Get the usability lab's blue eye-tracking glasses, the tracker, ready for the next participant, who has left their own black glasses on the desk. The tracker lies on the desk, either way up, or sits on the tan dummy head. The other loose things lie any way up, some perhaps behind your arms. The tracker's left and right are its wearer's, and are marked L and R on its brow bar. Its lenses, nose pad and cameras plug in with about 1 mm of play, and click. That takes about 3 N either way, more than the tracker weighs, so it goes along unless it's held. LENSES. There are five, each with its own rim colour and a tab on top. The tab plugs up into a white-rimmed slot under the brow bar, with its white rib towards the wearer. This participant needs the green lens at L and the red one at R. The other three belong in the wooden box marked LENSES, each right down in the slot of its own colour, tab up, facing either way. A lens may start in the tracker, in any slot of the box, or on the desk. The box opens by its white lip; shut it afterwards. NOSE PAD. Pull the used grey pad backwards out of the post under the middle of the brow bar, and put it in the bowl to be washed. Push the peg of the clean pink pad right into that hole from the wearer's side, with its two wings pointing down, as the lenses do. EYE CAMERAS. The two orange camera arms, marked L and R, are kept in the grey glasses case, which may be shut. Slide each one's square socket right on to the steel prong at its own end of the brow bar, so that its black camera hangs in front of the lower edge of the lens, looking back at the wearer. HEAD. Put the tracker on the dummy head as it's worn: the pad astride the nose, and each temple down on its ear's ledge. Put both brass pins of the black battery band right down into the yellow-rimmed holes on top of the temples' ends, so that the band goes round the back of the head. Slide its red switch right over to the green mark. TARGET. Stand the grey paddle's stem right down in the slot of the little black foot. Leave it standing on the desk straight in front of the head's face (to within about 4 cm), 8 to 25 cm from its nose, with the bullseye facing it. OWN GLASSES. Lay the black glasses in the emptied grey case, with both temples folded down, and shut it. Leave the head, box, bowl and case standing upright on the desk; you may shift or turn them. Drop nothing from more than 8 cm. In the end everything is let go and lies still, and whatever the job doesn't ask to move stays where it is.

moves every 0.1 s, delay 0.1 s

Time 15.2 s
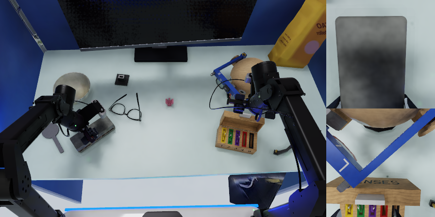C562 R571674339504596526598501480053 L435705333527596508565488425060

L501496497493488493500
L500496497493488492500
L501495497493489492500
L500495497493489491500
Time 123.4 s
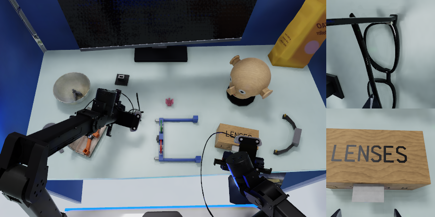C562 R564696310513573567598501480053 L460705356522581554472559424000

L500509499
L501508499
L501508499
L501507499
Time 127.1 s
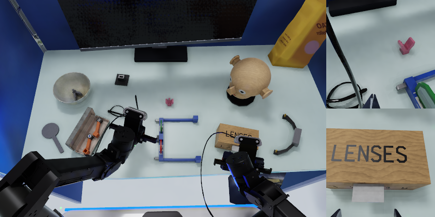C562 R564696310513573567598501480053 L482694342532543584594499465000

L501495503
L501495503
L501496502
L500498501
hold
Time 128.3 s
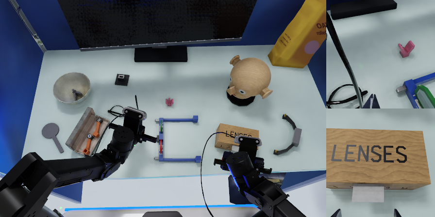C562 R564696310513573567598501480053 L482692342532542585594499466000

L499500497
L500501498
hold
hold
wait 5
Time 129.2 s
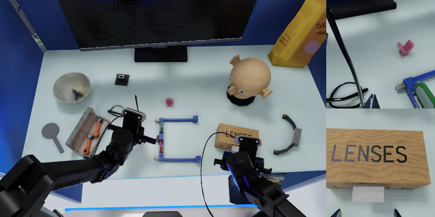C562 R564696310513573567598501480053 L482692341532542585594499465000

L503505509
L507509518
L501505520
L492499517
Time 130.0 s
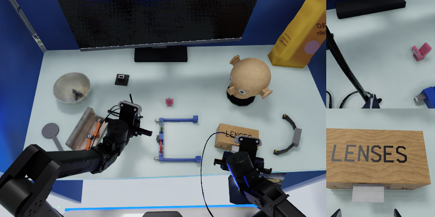C562 R564696310513573567598501480053 L477695349531543585594499466000

L483504508
L484507507
L485512507
L487513506
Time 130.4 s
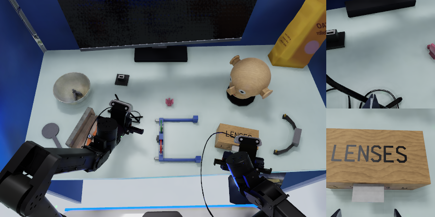C562 R564696310513573567598501480053 L469697352530542586594499467000

L493508504
L496507503
L496508503
L495510503
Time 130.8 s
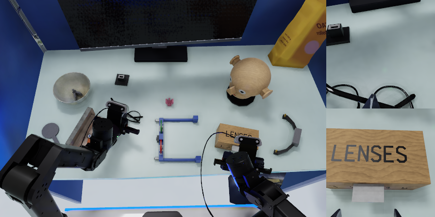C562 R564696310513573567598501480053 L466701353531542585594499467000

L497506502
L499505502
L499506502
L499507501
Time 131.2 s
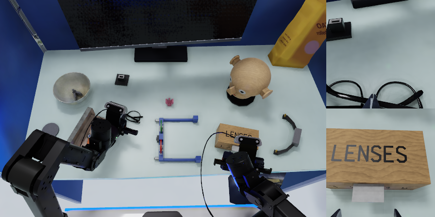C562 R564696310513573567598501480053 L464704354531542585594499466000

L499506501
L499506501
L499505501
L500502501
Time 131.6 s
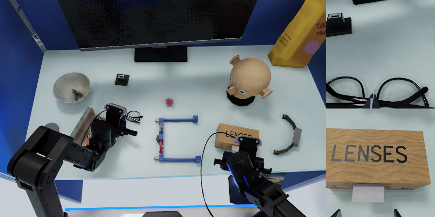C562 R564696310513573567598501480053 L464707354531542586594499466000

hold
hold
hold
R490490510501498500487 L500492499
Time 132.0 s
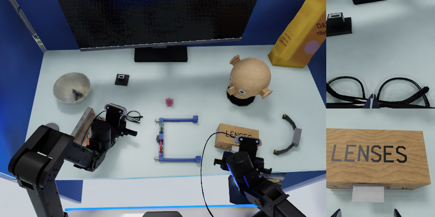C562 R564696310513573567598501480053 L464707354531541586594499466000

R480479520502495500487 L500484498
R464477536501492499492 L497483491
R454481545499489497500 L494489484
R449498547496489495500 L496497487
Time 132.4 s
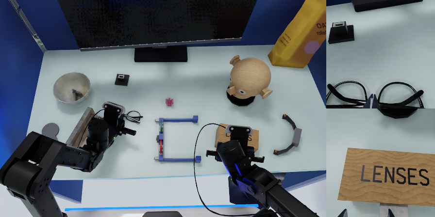C562 R555691318510574567599498487041 L463702352532540586594499466000

R449510547495490495500 L499499495
R449517545496492496500
R448515546500493498500
R446510547503494501500
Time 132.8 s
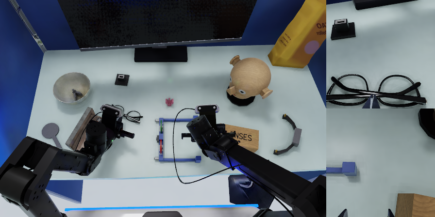C562 R536696336509577563600490498041 L462701350531541586594499466000

R446506548506496503500
R448501546507498505500
R451500543507499507500
R463499535506501508500
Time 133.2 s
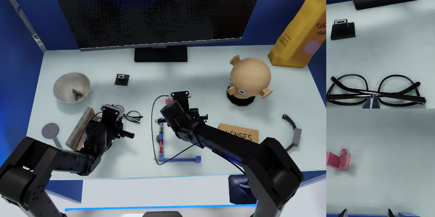C562 R516700353503574567600493503041 L462701350532541585594499466000

R473499527504502508500
R485498515502501505500
R493498506501500503500
R497498501
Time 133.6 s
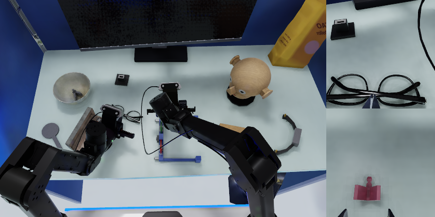C562 R508701362500572570600499502041 L462701350532541585594499466000

R497497501
R497497501
R497498501
R497498501
R498498501
R499498501
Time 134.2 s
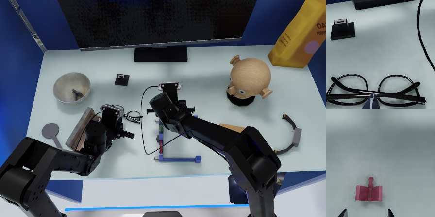C562 R507701362499572570600500502041 L462701350532541585594499466000

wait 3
R500507507
R500514514502501500500
R501517516
R502515514
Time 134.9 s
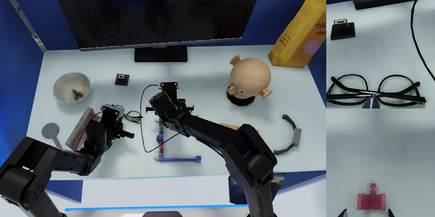C562 R506703365498571571600502501041 L462701350532541585594499466000

R501507509
R500503503
hold
hold
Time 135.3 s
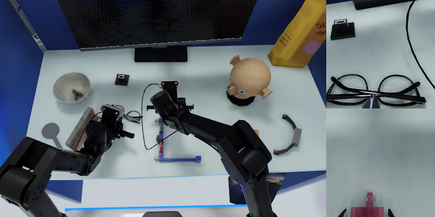C562 R507706368499570571600502500041 L462701350532541585594499466000

R500502500499499499460
R500502500499499499460
R501502499499500499469
R502502499499500499470
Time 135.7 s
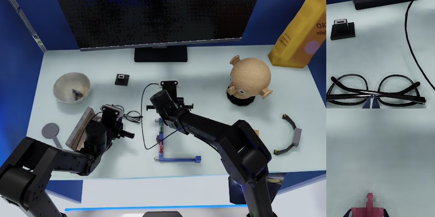C562 R506706368498570571600502501031 L462701350532541585594499466000

R502502499500500500470
R502490498499498499490 L509502494500511501532
R502477497498496498490 L518503487499523502532
R503479492495483494490 L529505479499536503522
R503485489494472491490 L535506474499544504500
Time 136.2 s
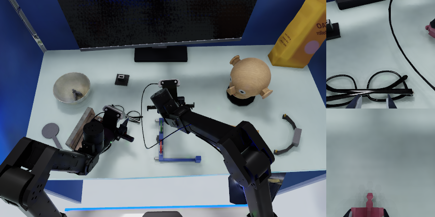C562 R507702367496572569600499506031 L466702347546542578586499449029

R503494481492462490490 L538506471499548505500
R501495475491458490490 L538508468498549505500
R497492470493455494490 L535510467498547504500
R496492466494454496490 L532511466497545504500
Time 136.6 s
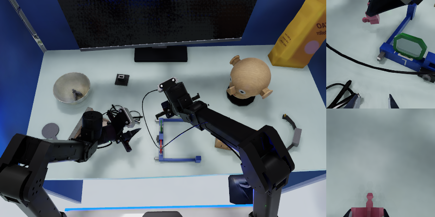C562 R509699360476580555587492549031 L479703338580546540544502410031

R497495461495454500490 L525509471497536503500
R498497457496454503490 L519506474497528502500
R501502452498454508490 L510504483498516500500
R503505450499455512490 L504502490498507499500
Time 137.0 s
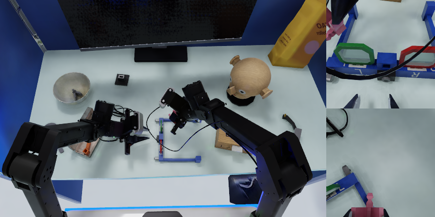C562 R509698347452583528547497588031 L487705330587550504504501400031

R503506453501462514490 L501501495
R502505458502469514490 L501500497
R492501472502481511490 L501500497
R484497485502489507490 L501499497
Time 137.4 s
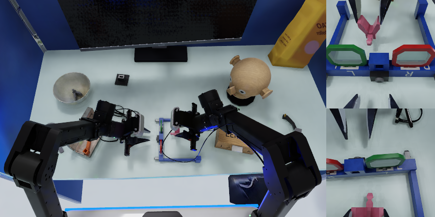C562 R511702331434575503507502600031 L488706329587550501501501400031

R486496494501495505490 L501499498
R493497497500498504490
R497497498
R498498497
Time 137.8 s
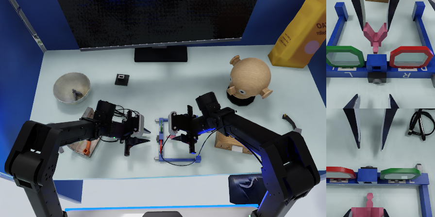C562 R508702329431573501501499600031 L488705328587549500500500400031

R498498497
R498497497
R498498498
R499499499
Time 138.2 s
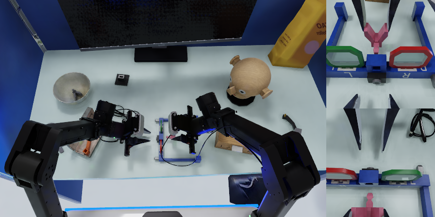C562 R508701329430572500500500600031 L488705328587549500500499400031

hold
hold
hold
L506503500
L510506499
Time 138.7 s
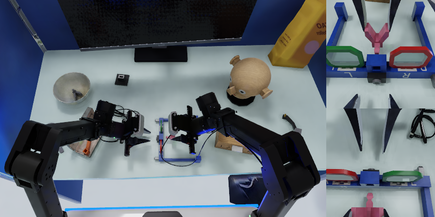C562 R508701328430571500500500600031 L488706328587549500500499400031

L512506499
L509506501
L505504502
L504504502
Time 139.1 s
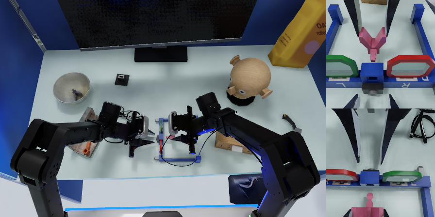C562 R508701328430571500500500600031 L492707327588548498499499400031

L505505502
L506506502
L506506502
L504505503
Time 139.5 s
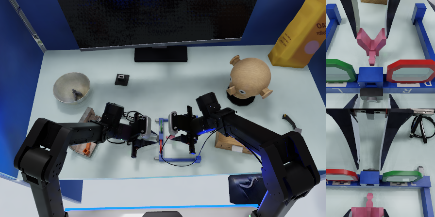C562 R508701328430571500500500600031 L494708327588548498499499400031

L502503503
L500502503
L500501503
L500501503
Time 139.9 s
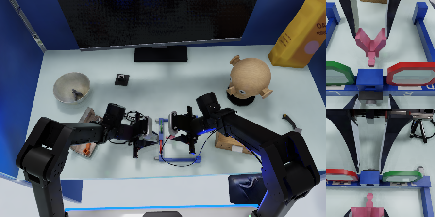C562 R508701328430571500500500600031 L495709327588548498499498400031

L500501503502499502469
L500501502502499501469
L500501501501500501477
L500501501501500501477
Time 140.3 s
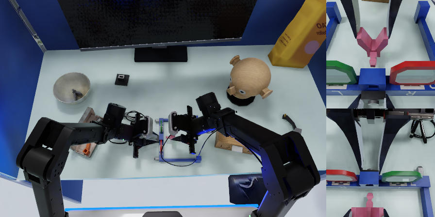C562 R508701328430571500500500600031 L495709327588548499500499400024

L499501501501500501477
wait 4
R498498499499500501490
R496496499
R497496499
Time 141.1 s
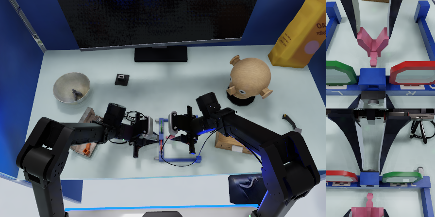C562 R507701328430571500500501600031 L495709328587549499500499400024

R498498500
hold
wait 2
R496499500499499501490 L499503499499499501490
R493500499 L498506499499499502490
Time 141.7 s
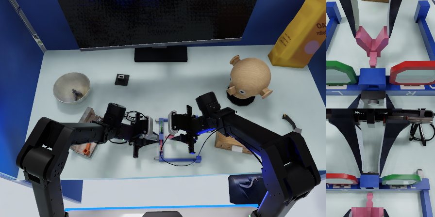C562 R507700328429570500500501600031 L495709328587549499499500400024

R492501499 L498505500
R492502500 L498505500
R492501501 L498505500
R490501501 L498505500
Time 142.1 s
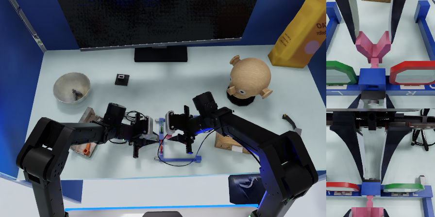C562 R504700328429570498500502600031 L495709328587549499499500400024

R489499499500499502490 L498508498498498503490
R490497499500499503490 L498511498498498504490
R492497499500498503490 L497511498498498504490
R490496498500497504490 L499510498498498504490
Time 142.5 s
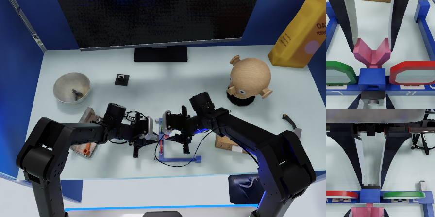C562 R502700328429570499500502600031 L495709328587549499500500400024

R489494497500497504490 L500509497498499504490
R490494497500497504490 L500509497498499504490
R490493496500497505490 L501508496498499503490
R489492495500496506490 L502507496498500503490
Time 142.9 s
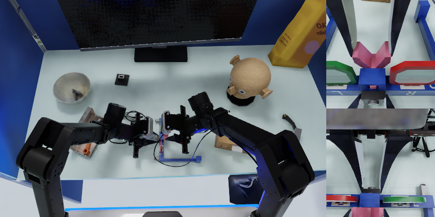C562 R501700328428570498500502600031 L495709328587549499499500400024

R489492495501496506490 L502507496498500503490
R489492495501496506490 L502507496498500503490
R489492495500496506490 L502507496498500502490
R489492495500496506490 L502507495498500502490
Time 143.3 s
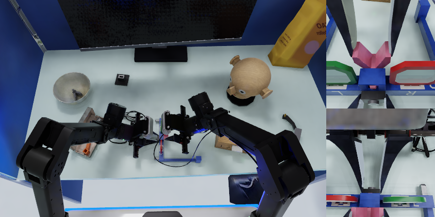C562 R501700328428570498500502600031 L495709328587549499499500400024

R489492495500496506490 L502507495
R489492495500496505490 L502507496498500502490
R489492495500496505490 L502507496
R489492495500496505490 L502507495
R489492495500496505490 L502507495
R489492495500496505490 L502507496
R494496497500498503490 L501503498499499501490
R500500499500500500490 L500499501500499500490
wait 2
R499499500500500500514
R499500499500500500510
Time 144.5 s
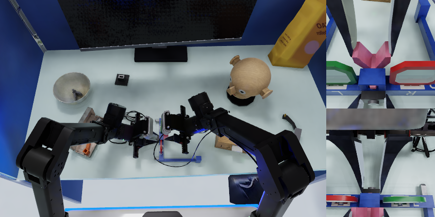C562 R501700328428570498500502600032 L495709328587549499499500400024

R500500500500500500507
R504502503
R504503503
R503503502
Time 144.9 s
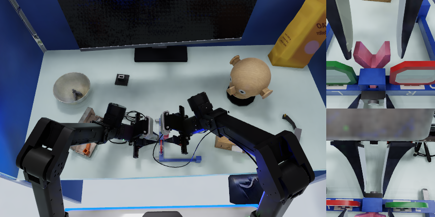C562 R500699328427568498499502600041 L495709328587549500500500400024

R503502501 L500500500499500500514
R502502500 L500500500499500500509
L500499499499500499507
L502495496498502496500
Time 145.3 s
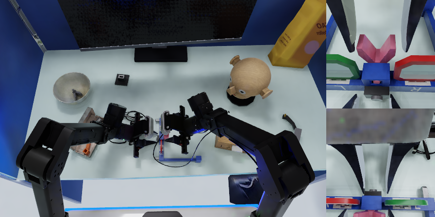C562 R501700328428569498500502600041 L494711329585552502502501400033

L503495496499502496500
L502496497499502497500
R507494500 L489491498
R514487500 L477486499499500500500
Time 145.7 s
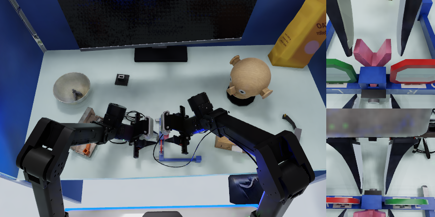C562 R501700328428570498500502600041 L495710328587550500500500400033

R515485500 L472487501493491508500
R512486499 L474492499487484515500
R505491498 L470499500483475522486
R501495498 L465503500481469525486
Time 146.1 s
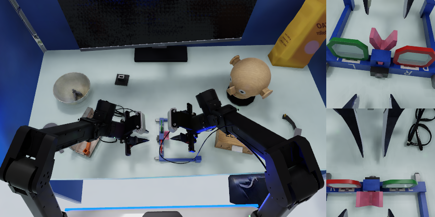C562 R507696328429570499502503600041 L485705328580559506514492401030

R498497499 L459505499482465526492
R498497499 L455505498484464525500
R498497499 L450504496487462525500
R498497500 L447503495489460525500
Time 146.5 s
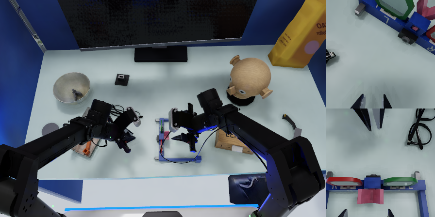C562 R507695328429570499501503600041 L471705328552583520556484419020

R498498500 L442500493493459524500
L438497492496459524500
L437496491498461523500
L436496490500462522500
